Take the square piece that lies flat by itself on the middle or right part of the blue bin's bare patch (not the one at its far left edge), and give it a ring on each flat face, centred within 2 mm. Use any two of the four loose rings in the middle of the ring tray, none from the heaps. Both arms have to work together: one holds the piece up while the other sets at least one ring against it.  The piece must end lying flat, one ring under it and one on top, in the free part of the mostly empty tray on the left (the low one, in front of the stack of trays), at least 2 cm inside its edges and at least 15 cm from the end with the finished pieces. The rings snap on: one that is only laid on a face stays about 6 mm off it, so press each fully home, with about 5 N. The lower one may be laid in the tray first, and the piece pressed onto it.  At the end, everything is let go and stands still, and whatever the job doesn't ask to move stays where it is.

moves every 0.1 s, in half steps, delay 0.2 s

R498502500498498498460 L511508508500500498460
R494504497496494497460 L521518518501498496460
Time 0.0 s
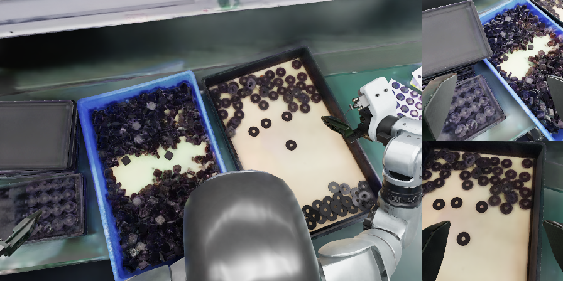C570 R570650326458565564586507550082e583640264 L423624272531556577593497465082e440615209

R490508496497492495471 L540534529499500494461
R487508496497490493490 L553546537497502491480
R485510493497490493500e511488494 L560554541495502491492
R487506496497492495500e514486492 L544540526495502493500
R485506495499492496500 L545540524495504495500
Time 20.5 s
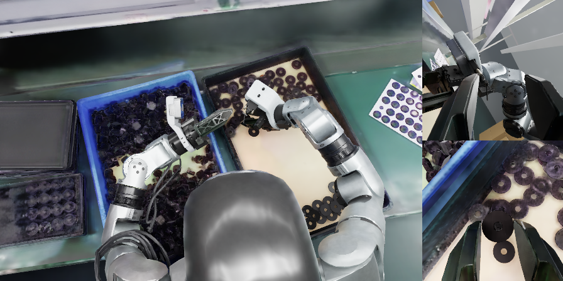C570 R522674331443578527554510584027e569636282 L512638320583465543490414449041e458654259

R509508510499504484490
R510508510497504479490
R510508510498504475490
R510506510499504484490
R511502508499506492490
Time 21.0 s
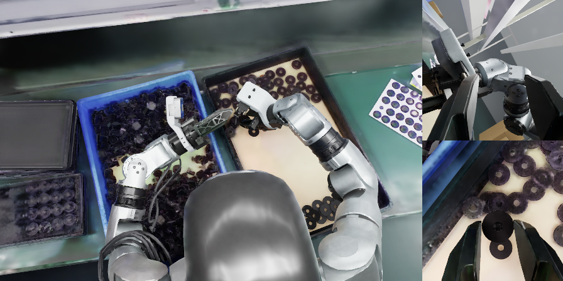C570 R522676332455586525554503584027e566635285 L512638320584466543491414449041e459654259

R509496510
R506494511
R506492511
R506492511
R504492511
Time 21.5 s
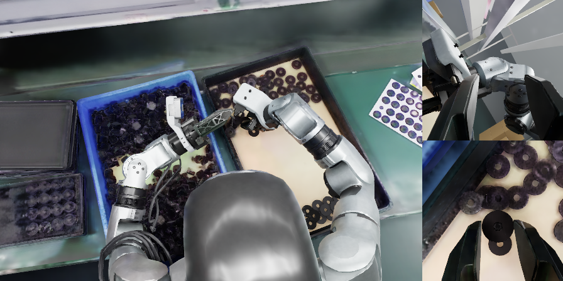C570 R523678331459588525555502583027e564634286 L512638320584466543491414449041e459654259

R505494509
R503496505
hold
hold
hold
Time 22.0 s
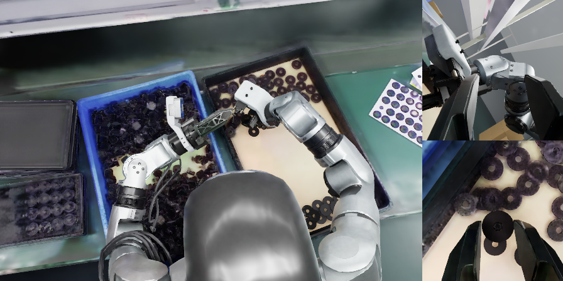C570 R524677333459587526556501583027e564634286 L512638320584466543491414449041e459654259

hold
R503500496
R507500493
R517504485
R524508478
R527510474
R523510473
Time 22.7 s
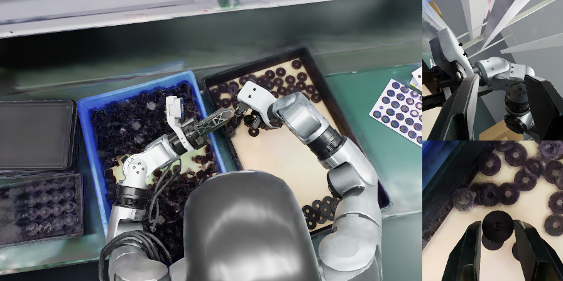C570 R527677331460588527557500582027e566634285 L512638320584466543491414449041e459654259

R514510480
R506510487
R499512494
R499516496
R499518496
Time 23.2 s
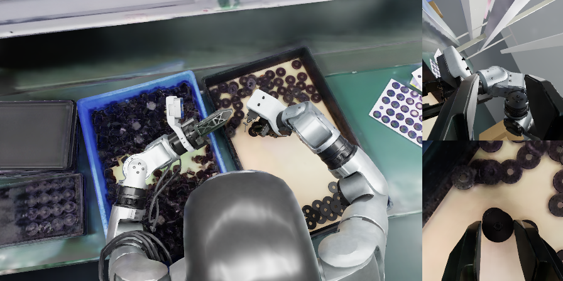C570 R530679328460587527556500583027e570636281 L512638320584466543491414449041e459654259

R499522494
R499524494
R499524494
R501524494
R501524494
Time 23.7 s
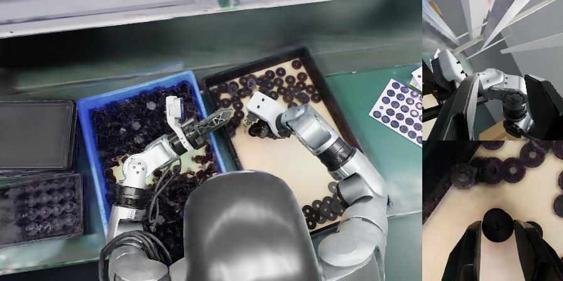C570 R530681328458587527556501583027e570637281 L512638320584466543491414449041e459654259

R501524496
R501524496
R501518494
R501514494
R501510494
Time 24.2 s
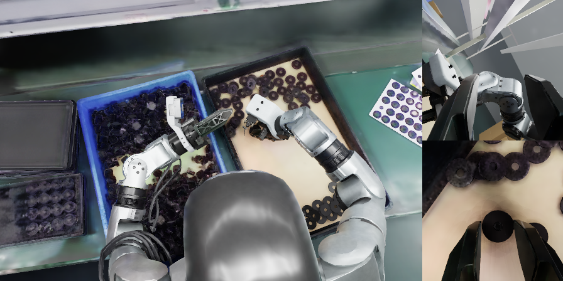C570 R530684328459587527556501583027e570638280 L512638320584466543491414449041e459654259

R501510494
R501510494
R501510494
R501508494
R499504496
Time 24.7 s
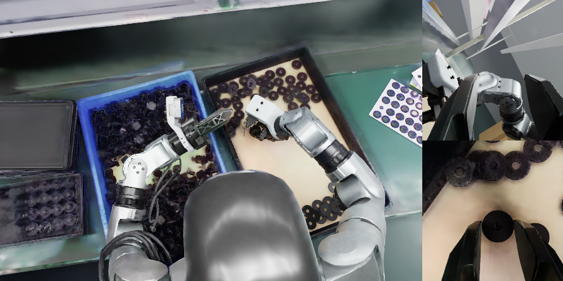C570 R530685328459587527556501583027e570638280 L512638320584466543491414449041e459654259

R501504496
R501500496
R499496496
R501484496500500510490
R501472496501500518490
R498452498505500533490
R492438499507500544490
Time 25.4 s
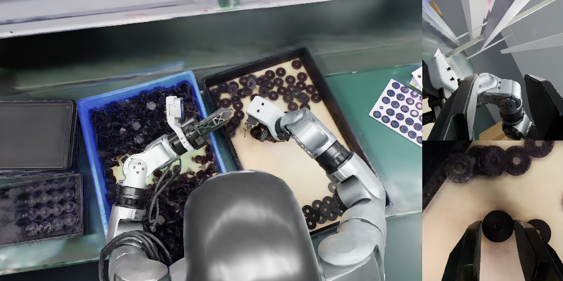C570 R532685327457586527557503582027e572638278 L512638320584466543491414449041e459654259

R496432499510500550490
R496430499509500552490
R498428498511500553490 Le512506500
R501426496512500551490 Le512506500
R505426495512500551490
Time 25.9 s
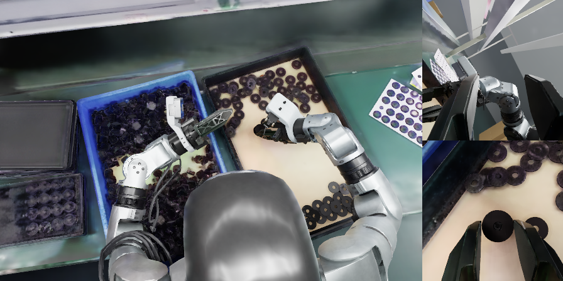C570 R532675325433568530555519581027e578640271 L512638320584466543491414449041e459655259

R507426493512500551490 L498502502
R510428491510502550490
R512432490510502550490
R513432486509502552490
R513434486509502552490
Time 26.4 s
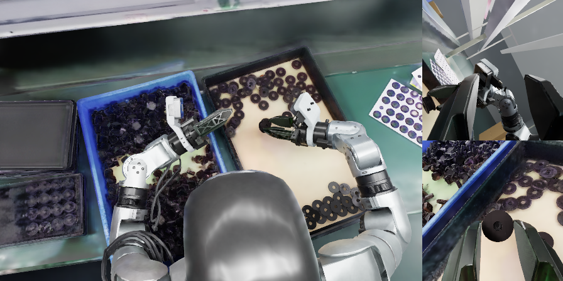C570 R534663323415540535548533581027e581642262 L512638320584466543491414449041e461655258

R515432484510502550490 L504500499
R515434484510502550490 L509500497
R513434482510502550490 L519500495
R509436481508502550490 L527498494
R506452487506500534490 L523498494
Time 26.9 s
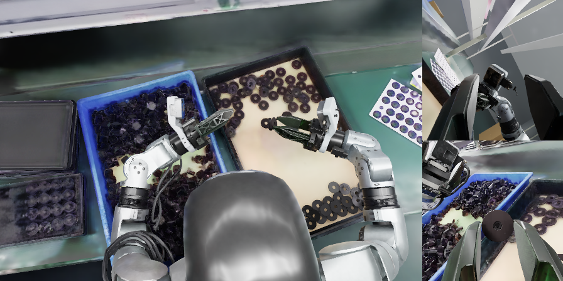C570 R536652319408506538537544582027e580645256 L513638320583466543491414450041e462656258

R502456488507500532490 L525500494
R496458487507498530490 L527500494
R494458487507500532490 L532500493
R496466489505498521490 L523500494
R493472491505498521490 L519500495
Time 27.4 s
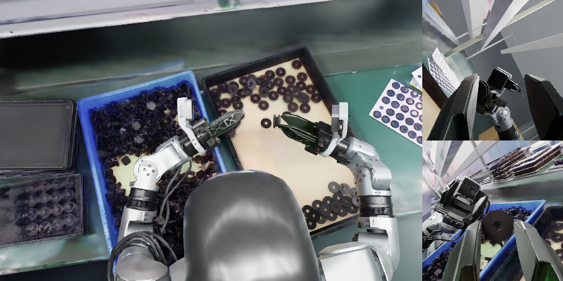C570 R537645318410483540527549583027e577649253 L518638319583466543491414450041e464657258

R493476495505498521490e478516498 L517500495
R491476494504500523490e474518498 L517498495
R492480497505500519490 L517498495
R491484494503498517490 L515498494
R490484496505498521490 L515500494
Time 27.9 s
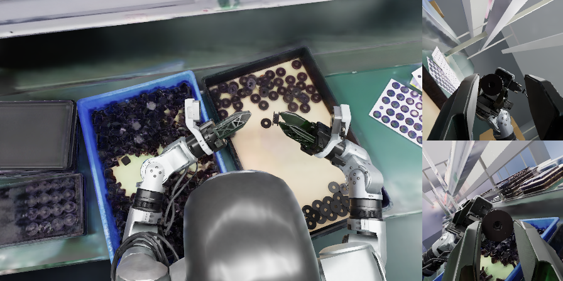C570 R535641317414470540521551583027e573652253 L521638319584467544492414450041e466658258

R490484496506498525490 L515500494
R492486497505498521490 L511500496
R495488495504498511490 L507498495
R497490495503498505490 L505498495
R497490493 L505498495
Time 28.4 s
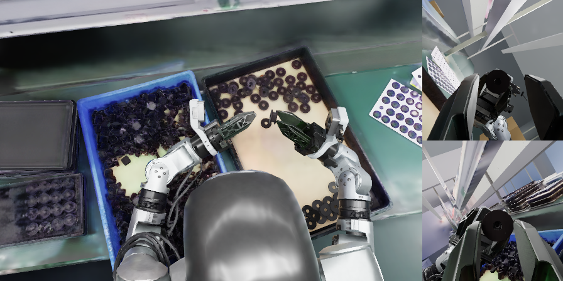C570 R534639317418459540516551584027e570654253 L523638319584467544492414449041e468658258

R497490493 L505498497
R497490493 L505498497
R499494496
R498498498
hold
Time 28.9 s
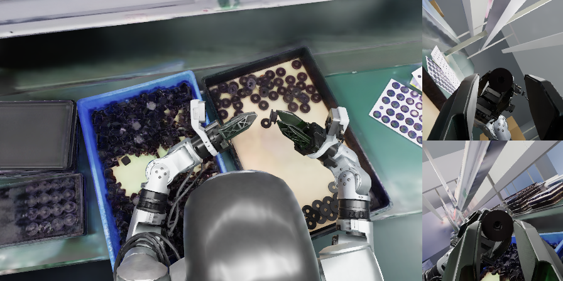C570 R534638317418458539515551585027e570654253 L524638318584467543492414449041e468658258

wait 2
L502500498
L506500499
L517498497
L523500498
L519500497
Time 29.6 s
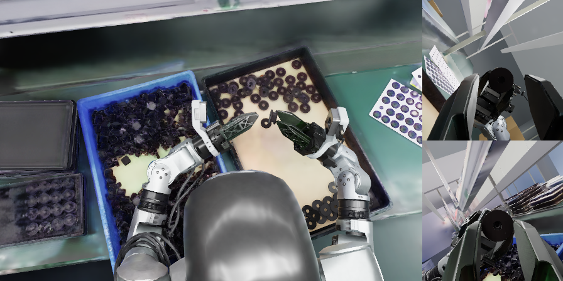C570 R533638317418457539514551585027e570654253 L525638318584466543491414449041e469658258

L516502499
L514502498
L514502498
L512502498
L512502498
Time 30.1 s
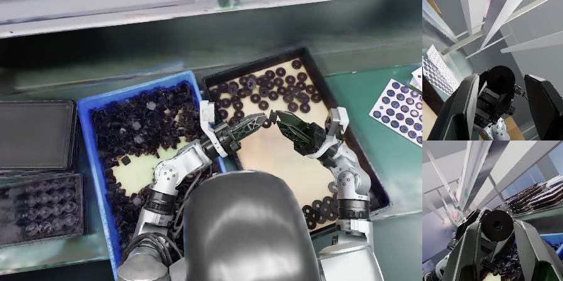C570 R533638317418457539514551585027e570654253 L529638317584466543491414449041e471659258

L512502498
L511502498
L506502499500500502460
L504502499500500502460
L502500498500502500473
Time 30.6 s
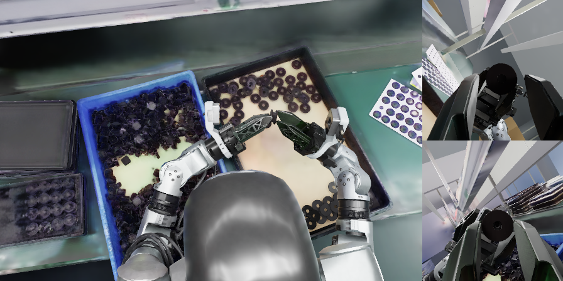C570 R533638317418457539514550585027e570654253 L531638317584466543492414449027e472659258

L502500498500502500473
L502500498500502500473
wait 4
R500500500498500500524
R500500500498500500524
R500498498500498500520
R500494498 L497498504
R500496498 L497498504
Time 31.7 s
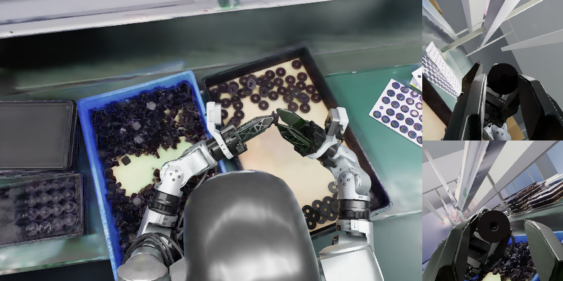C570 R534639317418458540514552584049e570654252 L531638317584467542491414450027e472659258

hold
hold
R504498501 L482504501497498504490
R506498499 L466510498495498507490
R514500498 L445514489496500513490
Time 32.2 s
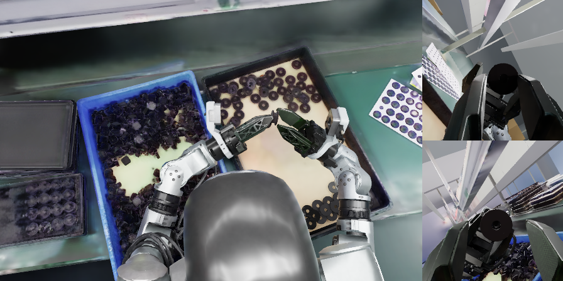C570 R534638316418458538514551585049e570654253 L531638317584467543492414450027e470659257

R518500499 L430516480495500517490
R523504498 L423516477497500520490
R516504499 L444508480498502514490
R521504497 L447506475499502516490
R527504496 L441510468501500520490e462492471
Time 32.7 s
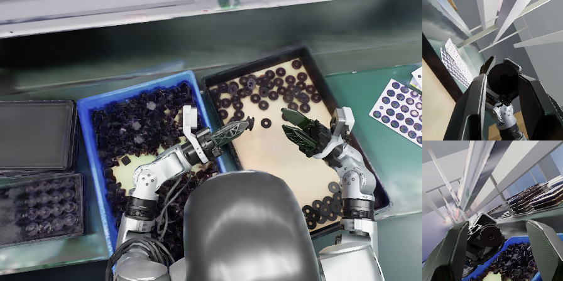C570 R536638316418457538513550586049e571653253 L517641314587479544503412452027e461657253

R533504495 L427514461502500527490e455488464
R531504497 L428512457505500529490
R529504497 L426514455505500533490
R525504498 L438512459505500529490
R521504497 L440514459503502529490
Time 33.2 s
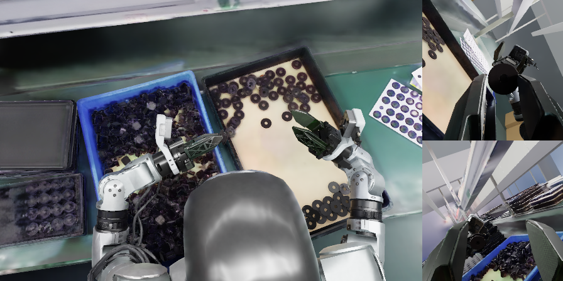C570 R541638315418457537513550586049e573652252 L503645307590497544521415451027e452654247

R516504499 L436518459503500531490
R512504498 L438520461503498531490e472476463
R510504500 L435522465501496531490e476476461
R506504501e513492494 L429524466499496532490
R506504501e513492494 L429528466496496534490
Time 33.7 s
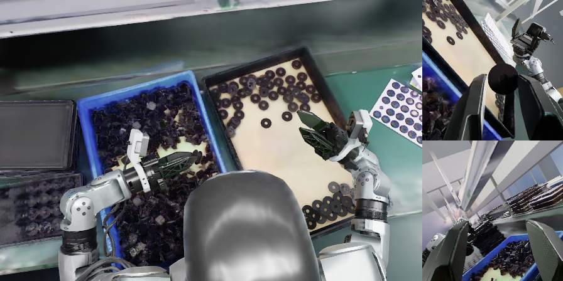C570 R544638315418457538513550586049e575651252 L491648298589514543537422449027e443647238

R504504501 L426524469495494532490
R502504500 L422524469493490529490
R504504501 L420524470491488529490
L417520474491486529490e481448456
L413516475489484529490e482444460
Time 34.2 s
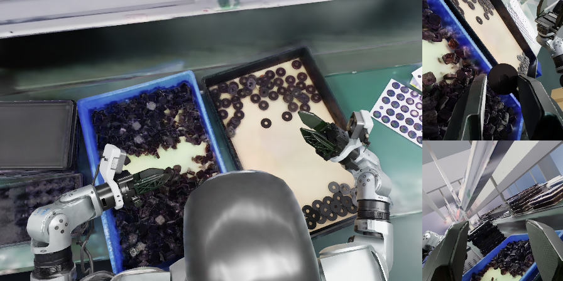C570 R544638315418457538513551585049e576650252 L476654290582535545555429455027e439640230

L414512479489482527490
L414506481490478525490
L408504480488476524490
L414504481488478522490
L412502481488474522490
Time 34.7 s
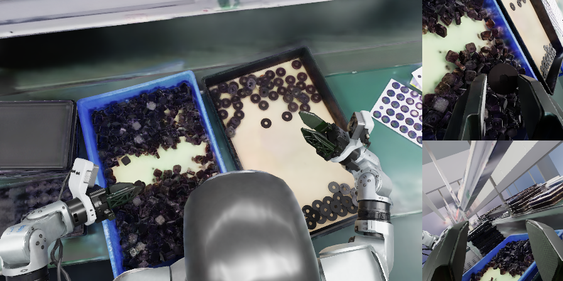C570 R545638315418457538513551585049e576650252 L460656284569552550570437468027e436631222

L408500480488472522490e498458477
Re511492498 L414498481488472520490e497460479
Re511492498 L413492485492472521490
L411490487494468521490
L419494484493472519490
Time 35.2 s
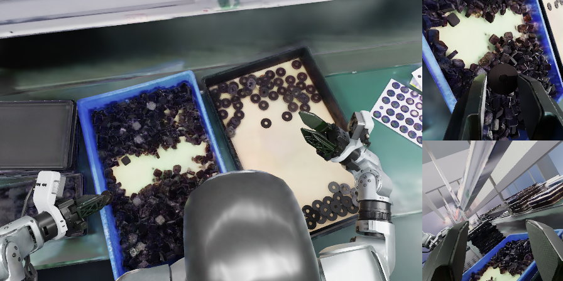C570 R545638315418458538514551585049e577650251 L444657280553564555582445486027e436625218

L416494482493470519490
L410496479491466519490
L420496480493470517490
L419496478493468517490e502474490
L415498475493464519490e502476488
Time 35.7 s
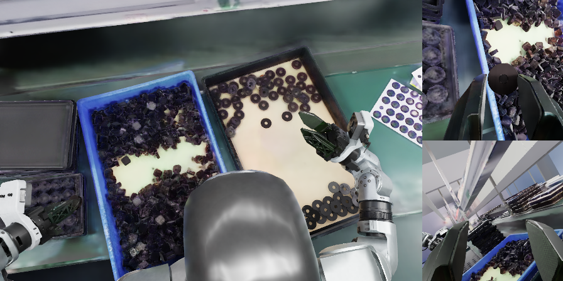C570 R545638315418457538514551585049e577649251 L428656277533571562588454507027e436622216

L424496481495468515490
L426494483499470516490
L417502474497466516490
L425502475495470515490
L421510473493466515490
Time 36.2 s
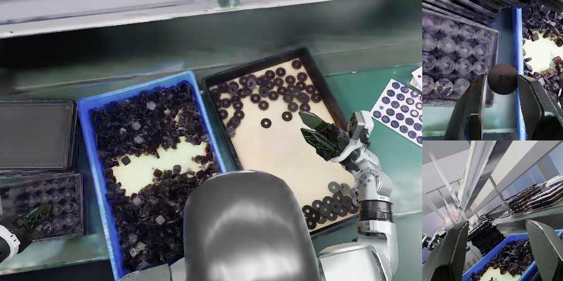C570 R545638315418457538514551585049e578649251 L414657273512575565589463527027e437620215

L418514472493464517490
Re511492498 L427514474493468515490
Re511492498 L428524470491468515490
L424530469491466517490
L430530472491470515490
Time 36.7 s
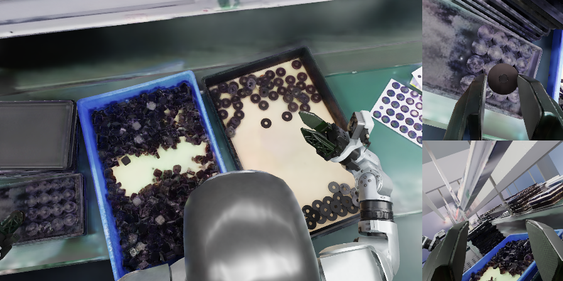C570 R545638315418458538514551585049e578649251 L400660269491577563583471547027e437623216

L433538475489470516490
L431546478485468518490
L436544481487472516490
L444544484483476515490
L453538492485482516490
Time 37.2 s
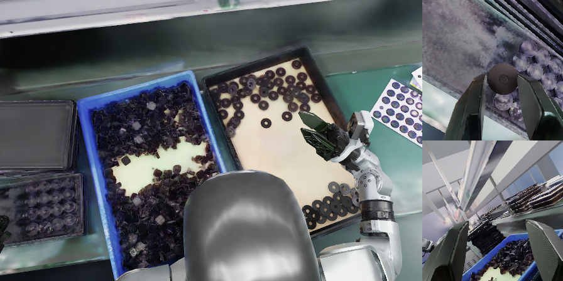C570 R545638315418457538514551585049e579648251 L387668268471577557574480565027e436627220

L460532497485484516490
L465526492485486514490
L471522489488488512490
L476518488488490510490
L480510486490494509490
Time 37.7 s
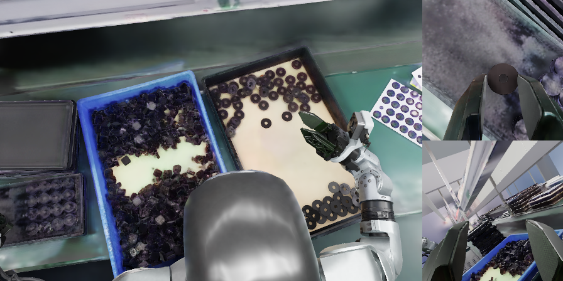C570 R545638315418457538514551585049e579648251 L381675270460578549568490573027e435631225

L482504489492496509490
L483502491492496509490
L483502495492496509490
L483504493493496507490
L483504491493494507490
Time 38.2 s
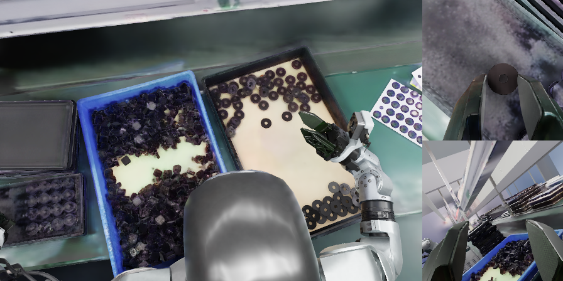C570 R545638315418458538514551585049e579648251 L379678271456577546567494574027e435633227

L483502491493496507490
Re508492499 L486500489493496507490
Re508492499 L488498486493498505490
L488494486495498505490
L490494488495498503490
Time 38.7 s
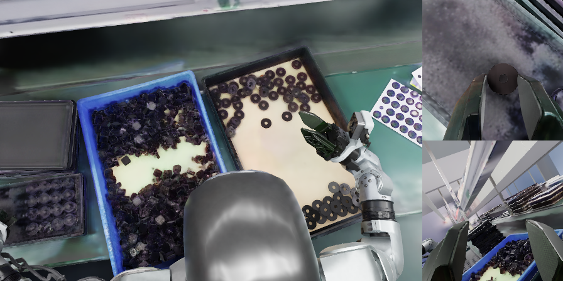C570 R545638315418458538514551585049e579648251 L378679272454577544566496575027e435634229

L490494488495498505490
L490494486495498505490
L491494490
L493494495
L496496497
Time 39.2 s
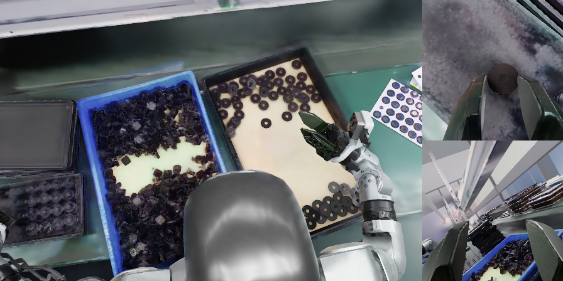C570 R545638315418457538514551585049e580647251 L377679271453577543565498576027e435633229

L496498497
hold
hold
hold
hold
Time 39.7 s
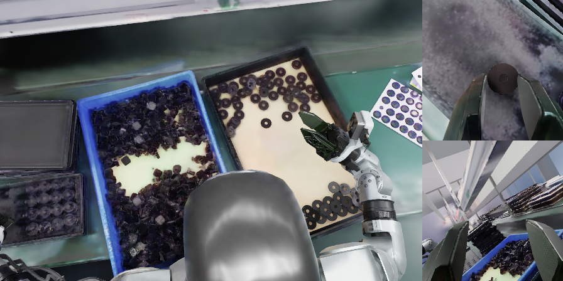C570 R545638315418457538514551585049e580647251 L377678271452577542565499576027e435633229

L500504500
L500510498
L500510500
L502512500
L504516501
L504514501
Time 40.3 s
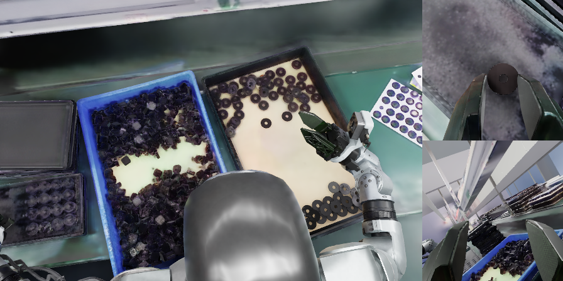C570 R545638315418457538514551585049e580647251 L376679270451577542565500576027e435633229

L504514501
L502512502
L502516502
L502516500
L504516501
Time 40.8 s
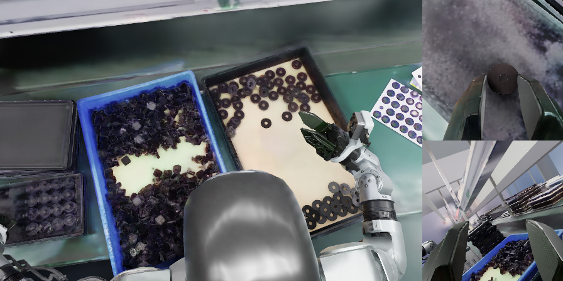C570 R545638315418458538514551585049e580647251 L377681270451577542565500576027e436634229

L504516501
L504516503
L504520499
L507524497
L500500500500500500490
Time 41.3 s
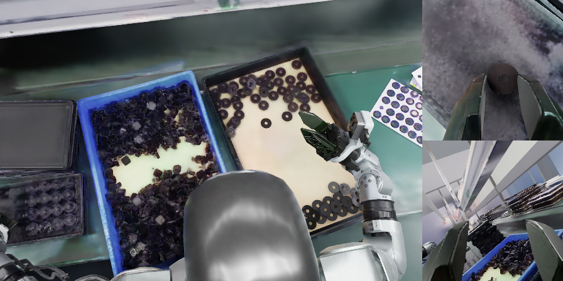C570 R545638315418458538514551585049e580647251 L376682271450575543565500576027e436635230

L500500500
hold
hold
hold
hold
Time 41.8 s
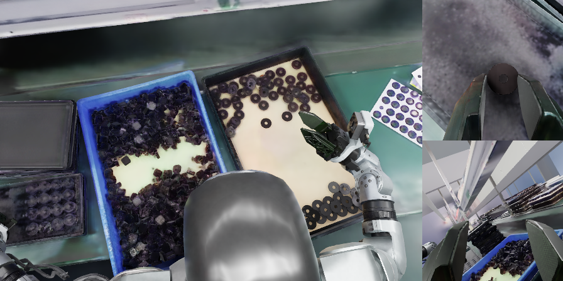C570 R545638315418458538514551585049e580647251 L375682271450575543565500576027e436635231

L502502500500500500519
L502502500500500500519
L502502500500500500516
hold
hold
hold
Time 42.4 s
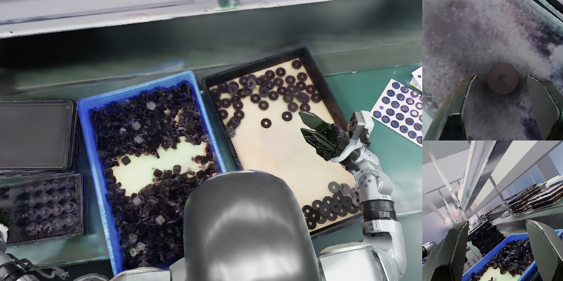C570 R545638315418458538514551585049e580647251 L375683271450575543565501576044e436635230

hold
L500492500
L500482500
L508460501
L512438502
L522426504
L530426505
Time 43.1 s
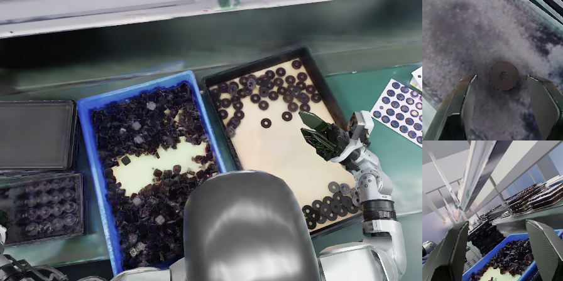C570 R545638315418458538514551585049e580647251 L376678270450576541565502576044e436634228

L527442507
L523458506
L512480502
L506492501
hold
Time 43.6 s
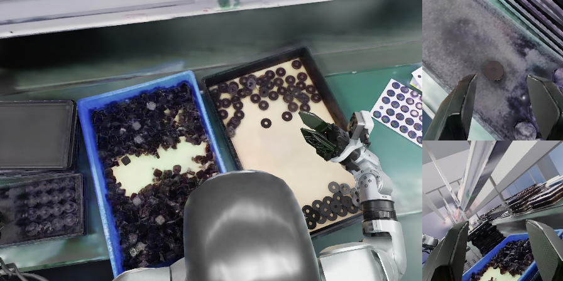C570 R545638315418458538514551585049e580647251 L381667270449575543566501576044e436631224

hold
hold
hold
hold
hold
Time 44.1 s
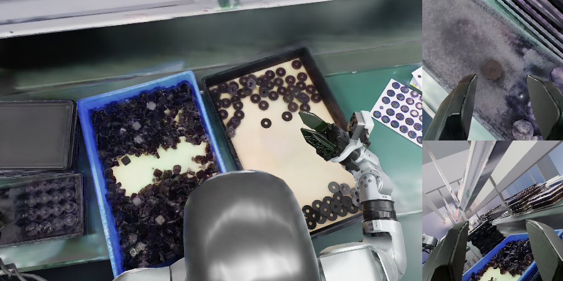C570 R545638315418458538514551585049e580647251 L381667270450575543566501576044e436632224

hold
hold
hold
hold
hold
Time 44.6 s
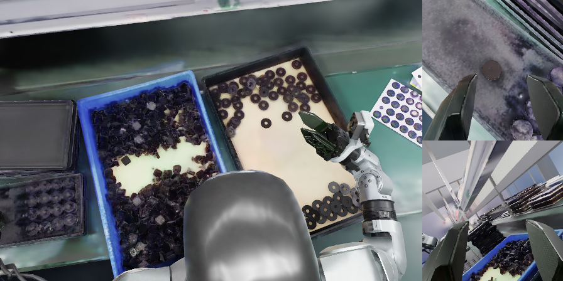C570 R545638315418458538514551585049e580647251 L381667270450575543565501576044e436631224

hold
hold
hold
hold
hold
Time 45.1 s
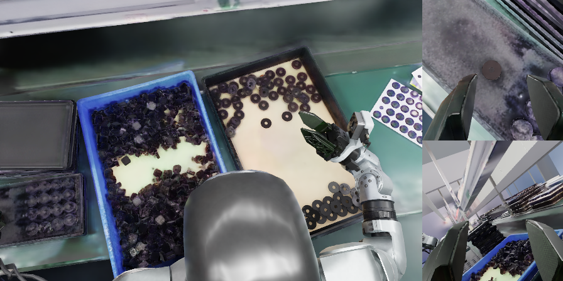C570 R545638315418458538514551585049e580647251 L381667270450575543565501576044e436632224

done
